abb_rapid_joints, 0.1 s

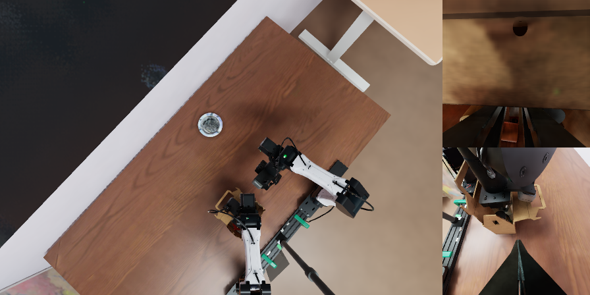R joints 5 88 60 -59 -50 -84, 255 -104 168, -1 76 -65, 100 0 -2, 0. L joints -49 99 66 -56 -3 -51, 209 34 78, 4 3 -100, 5 -100 -3, 22. Camera 358 -5 1345, 10 -9 -99, -75 -66 -1
T_ROB_R: MoveAbsJ [4.8,87.5,60.4,-59.5,-50.0,-84.1], vmax, fine, tool0;
T_ROB_R: g_MoveTo 0.0;
T_ROB_L: MoveAbsJ [-48.7,98.9,66.1,-56.4,-3.0,-50.9], vmax, fine, tool0;
T_ROB_L: g_MoveTo 21.6;

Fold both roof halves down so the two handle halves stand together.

T_ROB_L: MoveAbsJ [-48.5,97.7,69.1,-60.2,-3.0,-50.6], vmax, fine, tool0;
T_ROB_L: g_MoveTo 20.3;
